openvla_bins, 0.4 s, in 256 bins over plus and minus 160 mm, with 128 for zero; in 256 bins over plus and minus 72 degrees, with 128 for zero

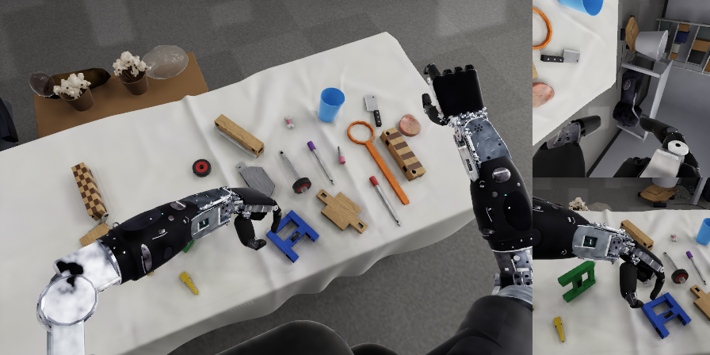R 328 -191 698, -5 -58 81, -24 -78 -57, 42, tips 28 8 145, 17 72 142, 2 26 75, -14 30 76, -32 34 79. L 5 122 707, 39 73 56, 64 -66 40, 24, tips -16 25 140, -5 72 136, 6 33 70, 22 35 69, 39 39 69. Camera 764, 1 -45 -89

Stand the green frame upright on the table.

128 128 128 128 128 128 103 128 128 128 128 128 128 128 128 128 128 128 128 128 128 128 139 133 160 138 129 136 75 128 128 128 128 128 128 128 128 128 128 128 128 128 128 128
